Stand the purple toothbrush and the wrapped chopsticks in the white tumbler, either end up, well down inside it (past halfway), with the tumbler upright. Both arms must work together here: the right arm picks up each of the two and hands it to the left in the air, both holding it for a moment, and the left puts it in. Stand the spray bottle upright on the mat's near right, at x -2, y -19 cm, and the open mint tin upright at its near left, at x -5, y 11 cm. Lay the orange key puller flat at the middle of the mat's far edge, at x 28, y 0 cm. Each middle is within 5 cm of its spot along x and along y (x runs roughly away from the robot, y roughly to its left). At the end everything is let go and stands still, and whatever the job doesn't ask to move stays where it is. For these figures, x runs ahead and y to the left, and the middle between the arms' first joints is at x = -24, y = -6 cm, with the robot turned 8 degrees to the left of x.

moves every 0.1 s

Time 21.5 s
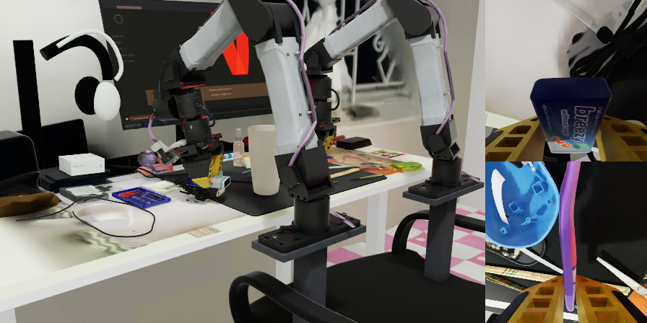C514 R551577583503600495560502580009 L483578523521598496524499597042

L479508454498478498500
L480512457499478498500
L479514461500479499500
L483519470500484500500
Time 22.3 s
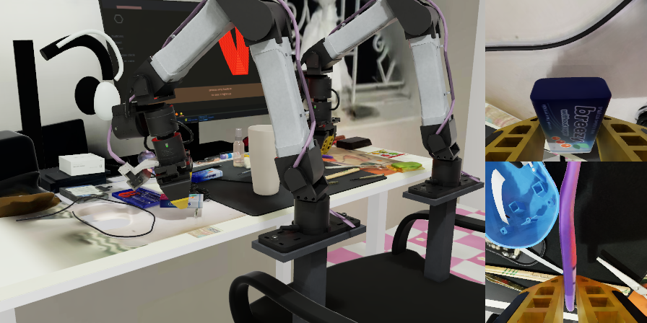C514 R551577583503600495560502580009 L472583505520598502493499600042

L505521497499499496500
L505516497499499497500
L505514497499499497500
L505513496499499496526
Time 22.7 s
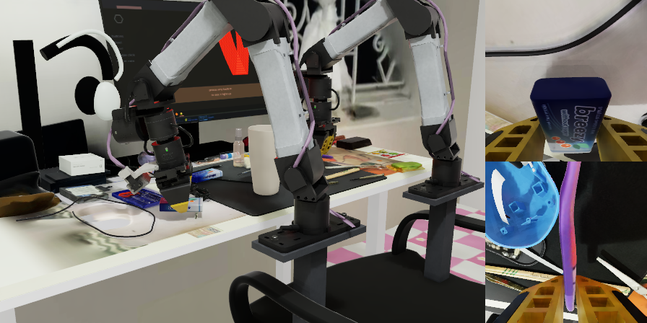C514 R551577583503600495560502580009 L472585505520598502493499600047

L506513496499499496526
L506513496499499496516
L505511497499499497500
L503507498
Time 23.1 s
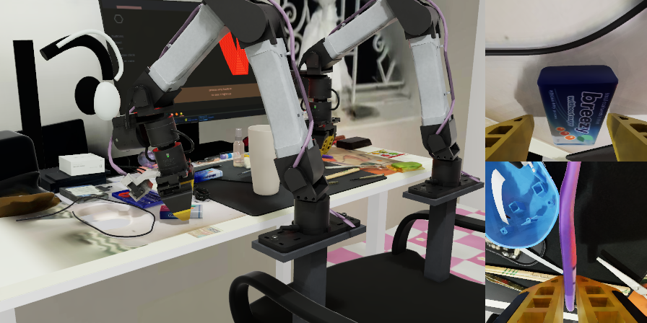C514 R551577583503600495560502580009 L473587504523597501492501600067

L500502500
L500500500
L501500500
L501496499
L501492499500499499500
L499484500499499504500
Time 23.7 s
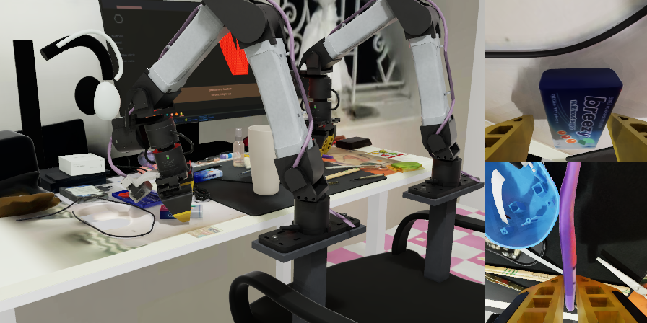C514 R551577583503600495560502580009 L473588504523597501491501600067

L498477502498500510500
L495473504498499523500
L494473504497499534500
L496480503495498544500
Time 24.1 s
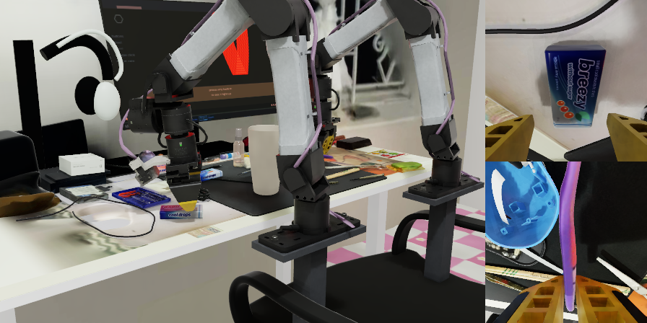C514 R551577583503600495560502580009 L476582504505600501491499600067

L491484502495497550500
L490487502496495553500
L486486502497494555500
L485486504498494553500
